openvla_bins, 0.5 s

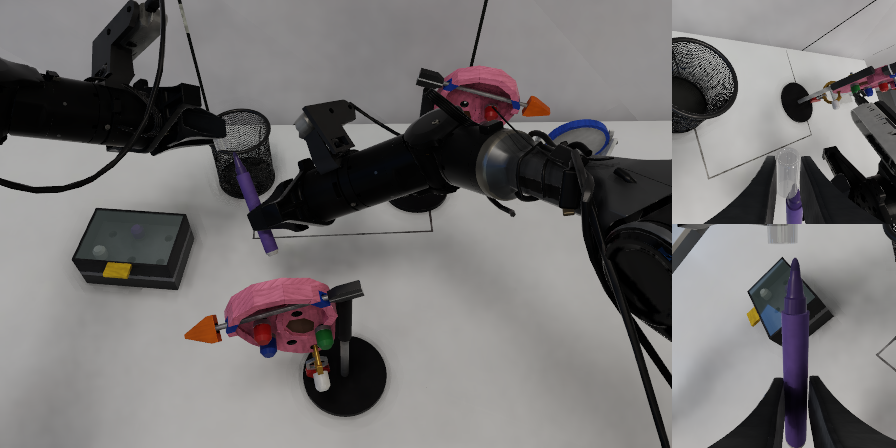R -83 -10 643, -82 27 50, 45 -23 86, 14. L -141 -106 628, 70 0 72, 71 -18 -69, 15. Camera 623, -1 -62 -78

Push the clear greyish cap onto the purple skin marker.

128 129 129 128 129 128 0 132 128 129 128 128 123 0
